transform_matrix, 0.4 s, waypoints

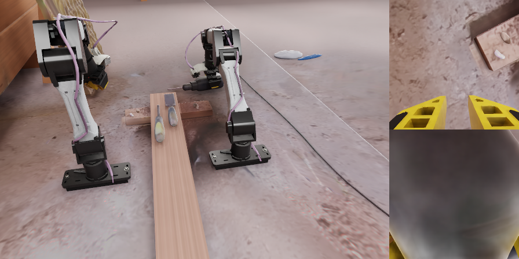R 543 -265 39, 21 -6 -98, 98 7 21, 85. L 315 222 168, 32 -16 -93, -43 -90 1, 20. Camera -666 57 632, 80 -16 -58, -20 -98 0
right matrix: -0.051 0.976 0.213 0.543 0.996 0.066 -0.064 -0.265 -0.076 0.208 -0.975 0.039; gripper: 0.085
left matrix: 0.845 -0.429 0.319 0.315 -0.398 -0.903 -0.160 0.222 0.357 0.008 -0.934 0.168; gripper: 0.020

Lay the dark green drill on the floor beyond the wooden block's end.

right matrix: -0.064 0.973 0.224 0.545 0.998 0.069 -0.012 -0.256 -0.027 0.222 -0.975 0.034; gripper: 0.045
left matrix: 0.845 -0.429 0.318 0.315 -0.398 -0.903 -0.162 0.222 0.357 0.010 -0.934 0.168; gripper: 0.021
